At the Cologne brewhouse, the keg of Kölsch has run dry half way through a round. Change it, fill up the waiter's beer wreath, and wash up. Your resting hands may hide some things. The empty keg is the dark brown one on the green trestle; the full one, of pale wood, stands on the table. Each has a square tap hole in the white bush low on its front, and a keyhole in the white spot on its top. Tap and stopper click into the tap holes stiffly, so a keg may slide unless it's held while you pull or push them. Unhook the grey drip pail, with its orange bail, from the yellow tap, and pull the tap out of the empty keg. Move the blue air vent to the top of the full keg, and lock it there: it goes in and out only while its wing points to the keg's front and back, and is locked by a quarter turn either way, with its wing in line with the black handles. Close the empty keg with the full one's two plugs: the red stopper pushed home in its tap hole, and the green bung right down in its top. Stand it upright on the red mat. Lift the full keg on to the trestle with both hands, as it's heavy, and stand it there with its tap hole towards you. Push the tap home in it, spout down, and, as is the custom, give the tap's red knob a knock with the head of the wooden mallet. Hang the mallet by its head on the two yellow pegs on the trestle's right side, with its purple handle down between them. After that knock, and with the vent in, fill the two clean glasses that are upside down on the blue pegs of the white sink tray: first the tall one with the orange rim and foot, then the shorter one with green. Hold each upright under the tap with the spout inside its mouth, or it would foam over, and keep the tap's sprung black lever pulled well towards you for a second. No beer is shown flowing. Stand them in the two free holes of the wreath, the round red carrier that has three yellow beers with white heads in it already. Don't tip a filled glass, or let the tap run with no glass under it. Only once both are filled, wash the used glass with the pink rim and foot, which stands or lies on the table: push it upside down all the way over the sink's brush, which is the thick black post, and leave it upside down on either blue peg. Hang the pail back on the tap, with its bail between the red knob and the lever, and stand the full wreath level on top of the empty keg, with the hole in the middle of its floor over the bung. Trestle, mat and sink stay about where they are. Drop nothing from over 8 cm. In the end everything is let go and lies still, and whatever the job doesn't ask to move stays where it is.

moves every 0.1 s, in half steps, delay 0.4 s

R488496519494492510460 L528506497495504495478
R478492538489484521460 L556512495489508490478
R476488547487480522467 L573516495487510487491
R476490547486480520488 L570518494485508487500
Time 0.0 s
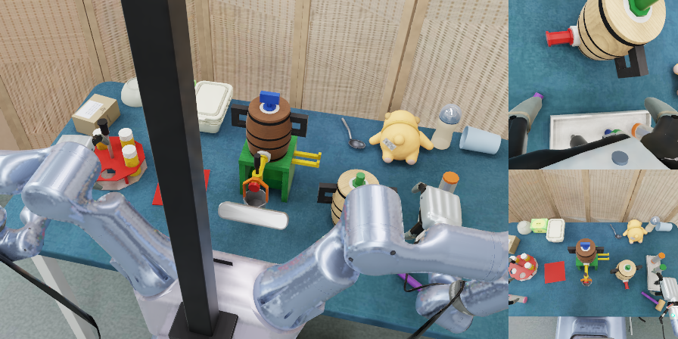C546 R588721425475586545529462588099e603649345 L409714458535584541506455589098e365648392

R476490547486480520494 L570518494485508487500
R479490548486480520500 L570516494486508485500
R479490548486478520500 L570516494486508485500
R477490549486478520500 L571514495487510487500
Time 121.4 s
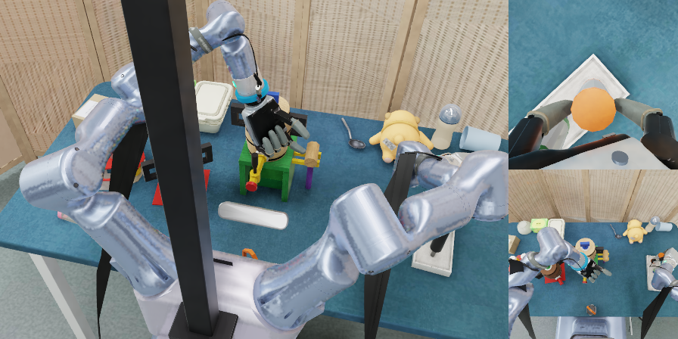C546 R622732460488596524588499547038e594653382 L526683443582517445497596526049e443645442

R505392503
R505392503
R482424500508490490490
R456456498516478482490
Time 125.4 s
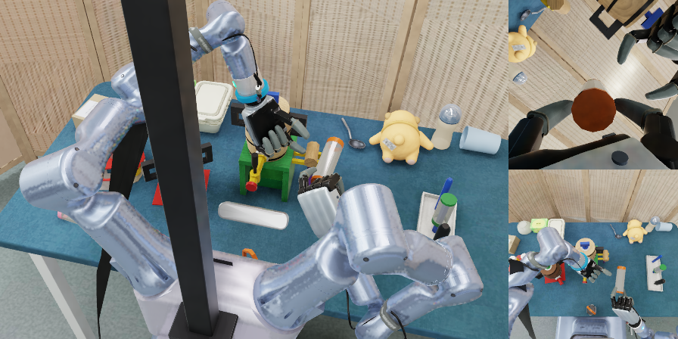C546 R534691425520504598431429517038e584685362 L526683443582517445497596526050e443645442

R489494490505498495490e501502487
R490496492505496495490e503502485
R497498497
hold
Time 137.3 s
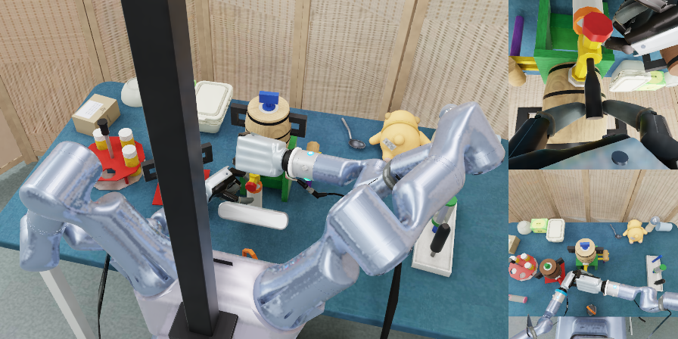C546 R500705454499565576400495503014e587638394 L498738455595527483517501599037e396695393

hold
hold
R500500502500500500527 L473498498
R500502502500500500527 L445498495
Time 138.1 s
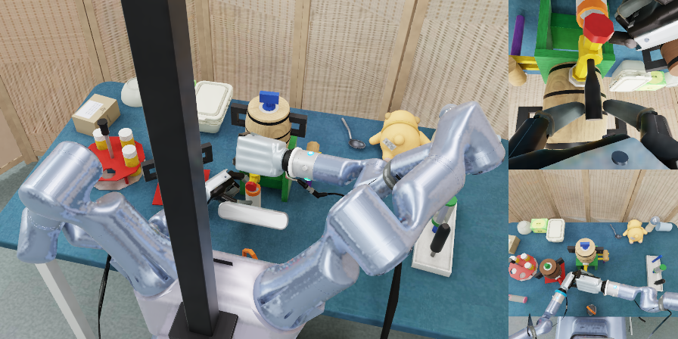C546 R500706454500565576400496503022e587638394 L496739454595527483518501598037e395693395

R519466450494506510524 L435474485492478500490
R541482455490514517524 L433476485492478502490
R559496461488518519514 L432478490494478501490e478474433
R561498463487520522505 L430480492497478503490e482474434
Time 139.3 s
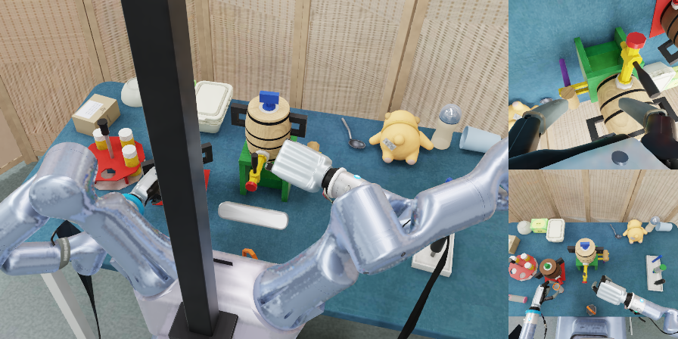C546 R520700437495578563409470529049e600636372 L457726449593533517480506598037e378678366

R577502502488522519500 L432494524502480501490
R575502503488522519500 L432496526501480504490
R575502505488522519500 L433498530500480502490
R575504505488524517500 L434498532502480501490
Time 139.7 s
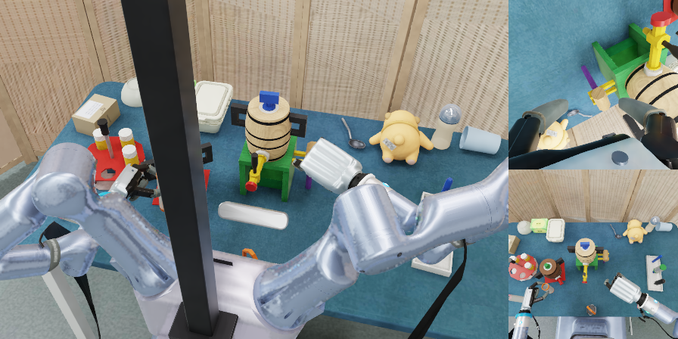C546 R534700435491583555421461546049e602634365 L443723452589534530467505594037e377674360

R574504507488524517500 L436502534502482500490
R574506507488522517500 L437502538501482498490
R575506511488522517500 L442504541501482498490
R575508511488524517500 L444502542501482498490
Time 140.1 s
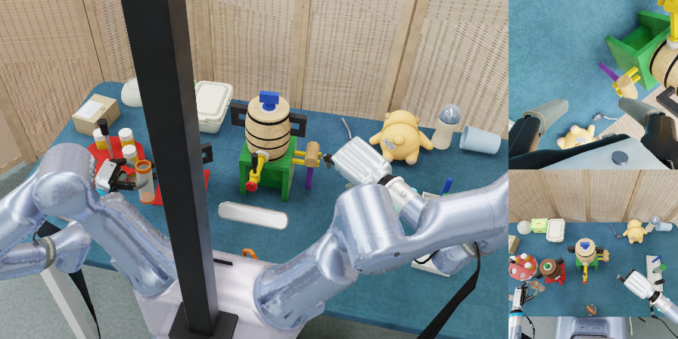C546 R548701435486586548435455562049e602633361 L430723458584535542455503589037e377673358

R574508509488524517500 L447506545499482496490
R574510509488522517500 L448506547499482494490
R575512511487522515500 L450508549498482492490
R572514510485522516500 L450510551498482492490
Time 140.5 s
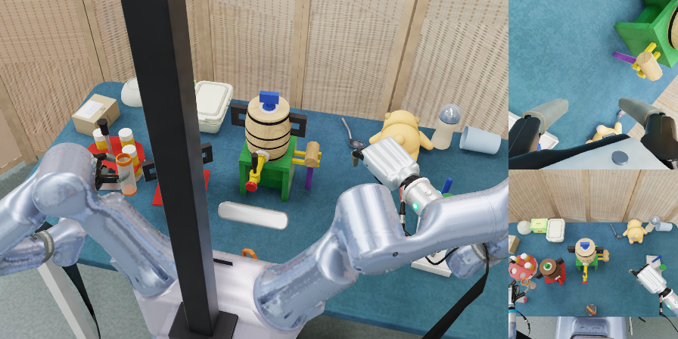C546 R562702437479589542453454575049e603632358 L418723465578534552444503583037e377674360

R572518508485524516500 L453512552498482490490e506518534
R574518509485524516500 L455512554496482491490
R572520508486522518500 L460512555495484489490
R572522508485522516500 L462512556495484487490
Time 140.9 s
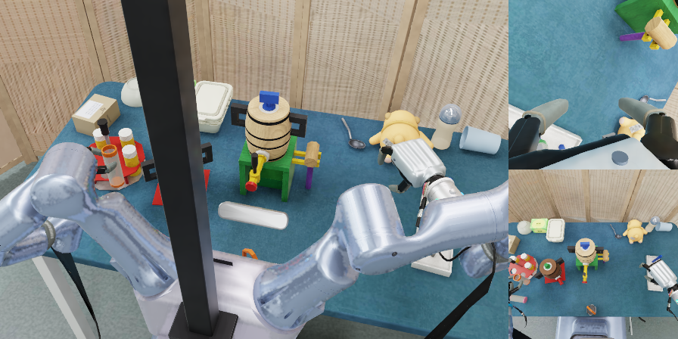C546 R575704439472589537472456585049e603631357 L407725474573532561434506575037e377676365

R567524507485522516500 L477508534498490490490
R565528505483522516500 L495502512
R564532503484522518500 L500500502
R564532503484522518500
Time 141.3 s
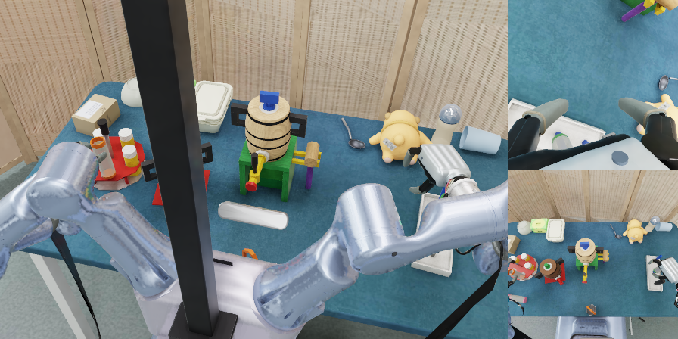C546 R589707441465588532493463593049e603631357 L398728485567529569426513566037e377679373

R562536500483522516500
R561538498483522516500
R536526497490512509500
R530524497491510506500
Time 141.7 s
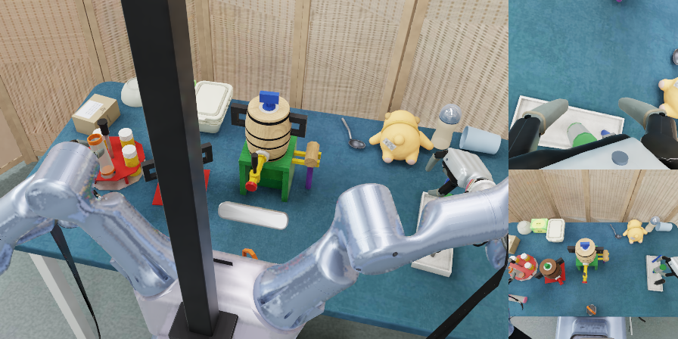C546 R602712442457586528512475596049e602632359 L396728487566527570425516564037e378680376

R530524497493512512500
R535528494490512511500
R519520495493506504500
R512516497495504503500
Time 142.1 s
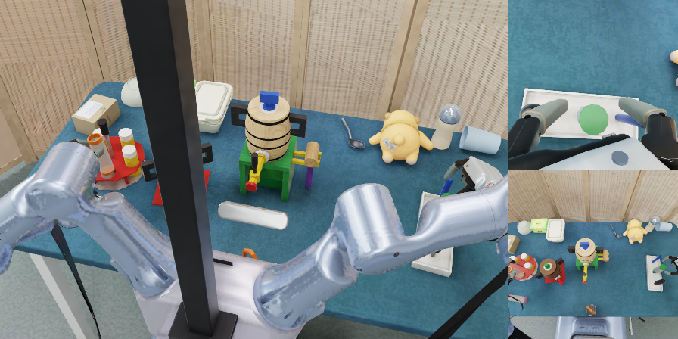C546 R612718441452584526527485595049e602633360 L396728488566527570425516564037e378680376

R514516497495506505500
R515518494495506503500
R511516495495504503500
R510512498497504503500
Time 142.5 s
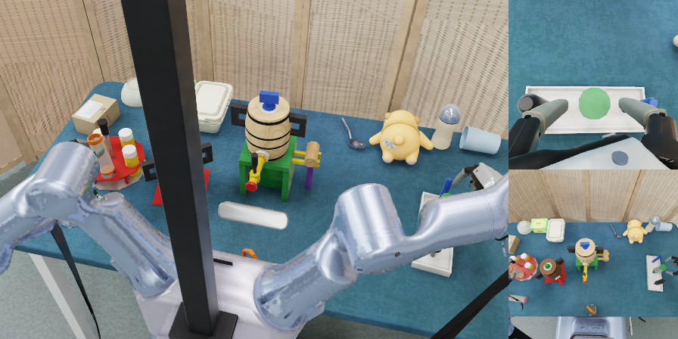C546 R617721441448581526534492594049e602635361 L396728488566527570425516564037e378680376

R510512498497504503500
R510512498497504503500
R512512497497502503500
R503508497
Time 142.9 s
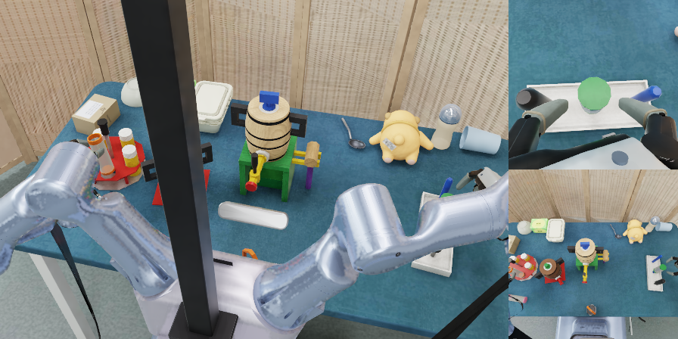C546 R620724440446580526538496592049e602636362 L396728488566527570425516564037e378680376

R500506498
R498504500
hold
hold
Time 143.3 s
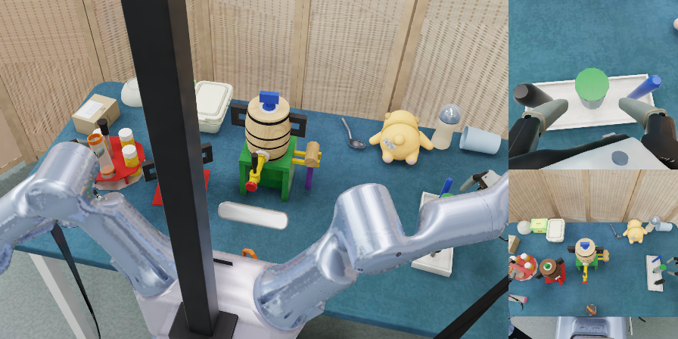C546 R622726440444579526541499591050e602638363 L396728488566527570425516564037e378680376

hold
R496506501 L500502500
R492510502 L500506500
R490512502 L500506500
R491512504 L502506500
R491512504 L502506500
R491512504 L504508499
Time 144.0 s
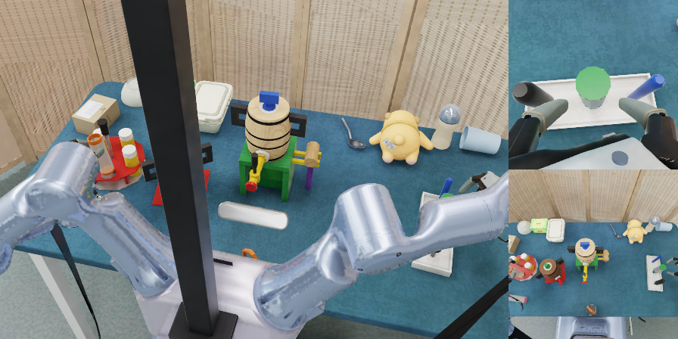C546 R622727439445580525540499592050e602638363 L396729488565527571425516564037e378680376

R491510504 L502508500
R490512502 L502506501
R490512502 L502506501
R490512502 L502506501
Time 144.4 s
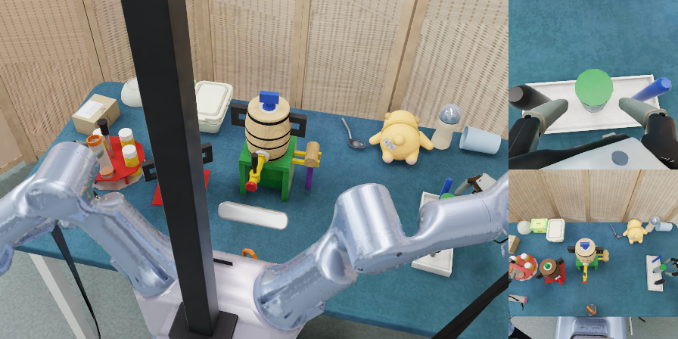C546 R620729440445580525540499592050e602640363 L396730488565528571424515564037e378680376

R491512504 L500506500
R491512504 L500506502
R493512504 L499508502500500502490
R495508503 L499510502503500503490
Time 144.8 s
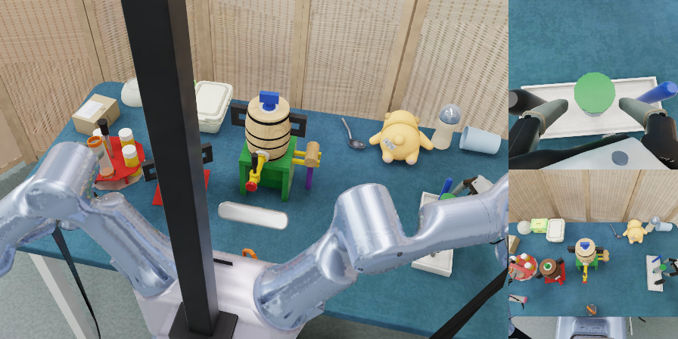C546 R618731441445580525540499592050e602642364 L396731488565527571425516564037e378681376

R496506501500502500471 L502510500506500507490
R500502502500502500471 L507512494506500509490
R500500500500502500486 L507510494506500507490
R500500500500500500494 L507510494506500507490
